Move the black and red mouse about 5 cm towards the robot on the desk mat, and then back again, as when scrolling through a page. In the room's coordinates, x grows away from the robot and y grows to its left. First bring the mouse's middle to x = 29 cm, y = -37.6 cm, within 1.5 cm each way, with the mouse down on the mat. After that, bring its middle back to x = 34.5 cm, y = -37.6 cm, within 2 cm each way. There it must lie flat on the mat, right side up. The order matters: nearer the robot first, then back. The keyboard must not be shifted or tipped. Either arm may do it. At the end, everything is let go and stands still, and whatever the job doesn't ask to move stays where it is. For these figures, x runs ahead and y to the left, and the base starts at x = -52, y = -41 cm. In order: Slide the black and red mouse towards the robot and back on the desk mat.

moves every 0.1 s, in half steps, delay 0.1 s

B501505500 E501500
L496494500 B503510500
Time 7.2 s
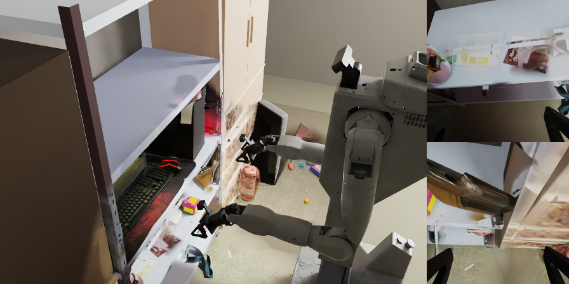C535 R534844718430562536536488592089e671814652 L479846581425563521539516591089e621814532 E500544

L494494500 B504514500
L496498502 B505518500
L498498501 B505519500
B505519500
B505519500
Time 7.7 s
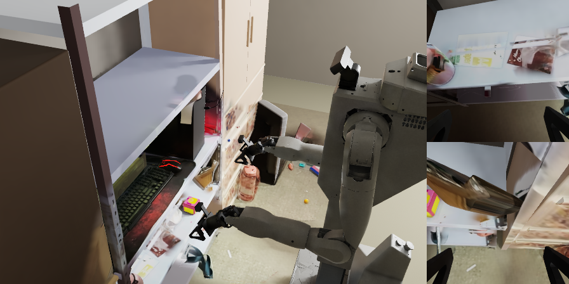C535 R531844714430562536536487592089e668814649 L476846577425563521539516591089e619814528 E500544

B505519500
B506519500
B506519500
B506520500
B506520500
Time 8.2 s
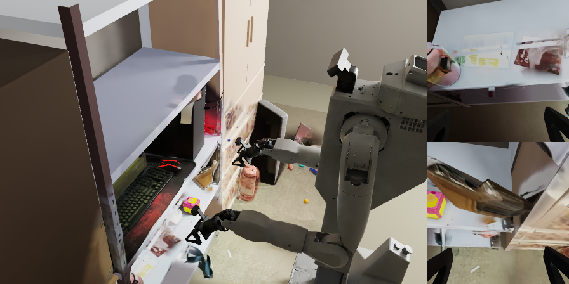C535 R528844708430562536536487592089e665814644 L472846572425563521539516591089e615814523 E500544

B505520500
B505519500
B505519500
B505519500
B506519500
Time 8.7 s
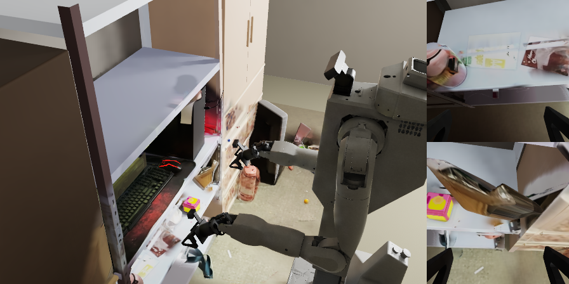C535 R524844703430562536536487592089e661814639 L468846567425563521539516591089e611814518 E500544

B506519500
B506519500
B505519500
B505520500
B505520500
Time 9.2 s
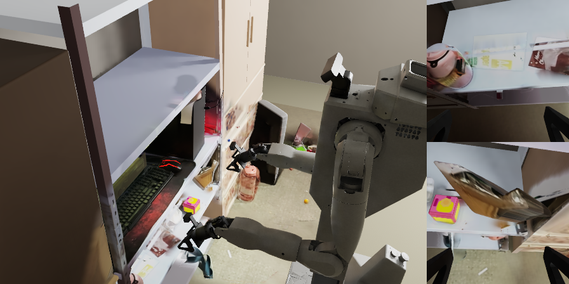C535 R520844698430562536536488592089e657814633 L465846561425563521539516591089e607814513 E500544

B505520500
B506519500
B506519500
B506519500
B505519500
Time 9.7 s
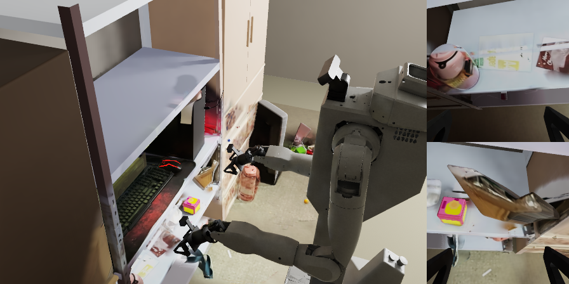C535 R516844693430562536536488592089e653814628 L461846556425563521539516591089e604814508 E500544

B505519500
B505519500
B505519500
B506520500
B506520500
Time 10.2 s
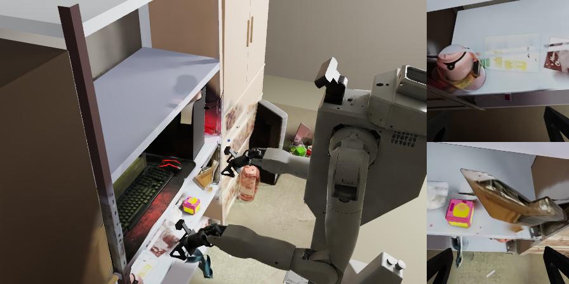C535 R513844688430562536536488592089e649814623 L457846551425563521539516591089e600814503 E500544

B506520500
B506519500
B505519500
B505519500
B505519500
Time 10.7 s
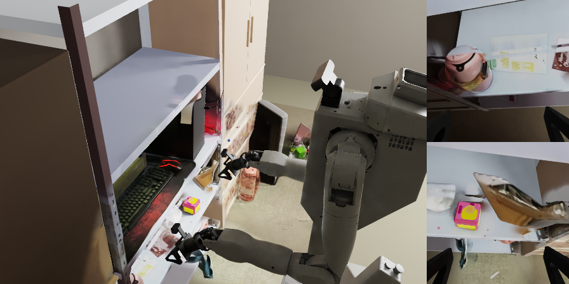C535 R509844682430562536536488592089e646814618 L453846546425563521539516591089e596814497 E500544

B505519500
B506519500
B506519500
B506520500
B505520500
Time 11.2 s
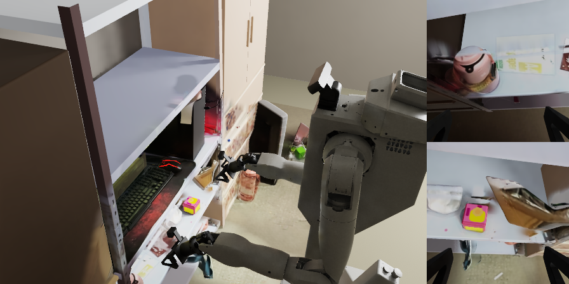C535 R505844677430562536536488592089e642814613 L449846541425563521539516591089e592814492 E500544

B505520500
B505519500
B505519500
B506519500
B506519500
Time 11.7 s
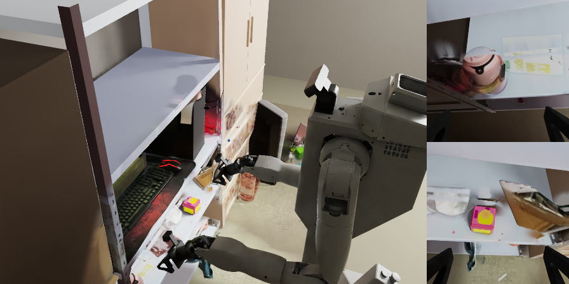C535 R501844672430562536536488592089e638814608 L446846535425563521539516591089e589814487 E500544

B504515500
B503510500
B502505500
hold
hold
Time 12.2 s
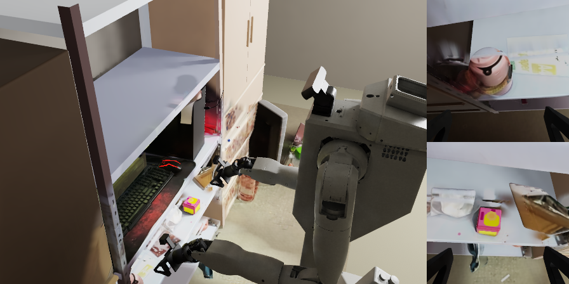C535 R499844669430562536536488592089e636814605 L444846533425563521539516591089e586814484 E500544

hold
R498482496499500503490
R499464492499498503490
R495430483498496505495
R493410477495494509500
R484396472496494510500
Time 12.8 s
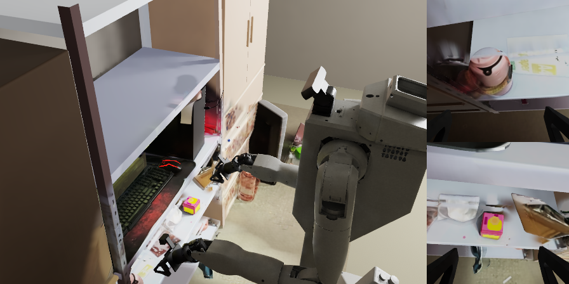C535 R498833666427560533534491594079e635814605 L443846533425563521539516591089e586814484 E500544

R478394472496494510500
R462398470496494510500
R447396465494494511500
R425412464494494511500
R408424466494492511500
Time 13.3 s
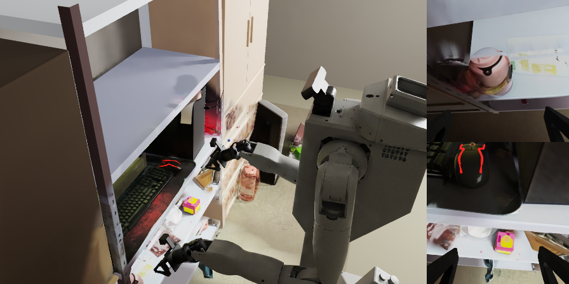C535 R489809659421555527530496595079e627813606 L443846533425563521539516591089e586814484 E500544

R413458483495494509500
R428484499
R447500507
R458504502
R463500500
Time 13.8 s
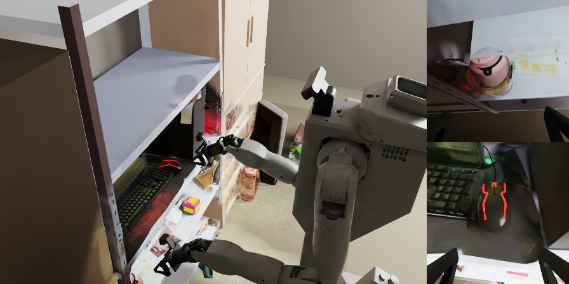C535 R473804657419553523528500596079e613812607 L443846533425563521539516591089e586814484 E500544

R476498499
R482500503e491496515
R484504504e493496516
R483508505
R485504510
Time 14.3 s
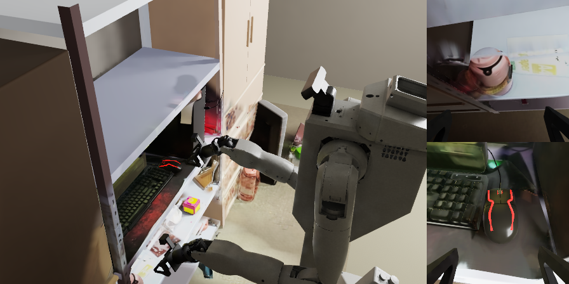C535 R468805657419553523527500596079e609811609 L443846533425563521539516591089e586814484 E500544

R484502509
R484504509
R488504507
R493502505
R498502501
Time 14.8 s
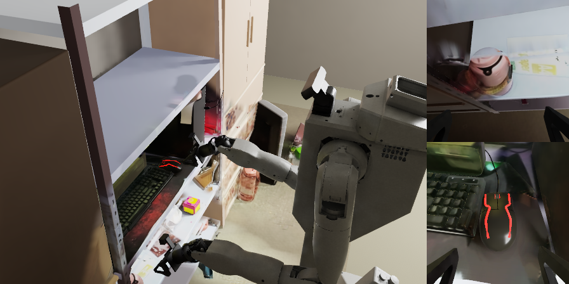C535 R465805658419553523528500596079e606810610 L443846533425563521539516591089e586814484 E500544

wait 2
R487510505498500496500
R474518511498500494500
R456526514496502491500
R447528513495502487500
R462518507496500491500
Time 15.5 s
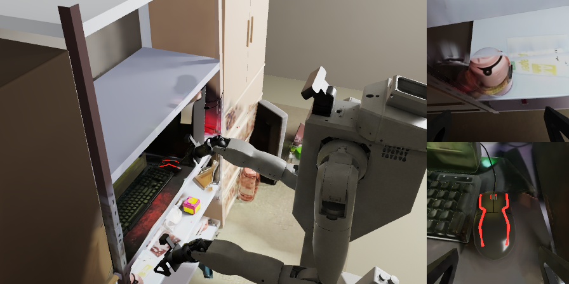C535 R459811662422559523529500596079e600808612 L443846533425563521539516591089e586814484 E500544

R467514505498500494500
R471522508
R469534508498500494500
R479518502e484492515
R483508500
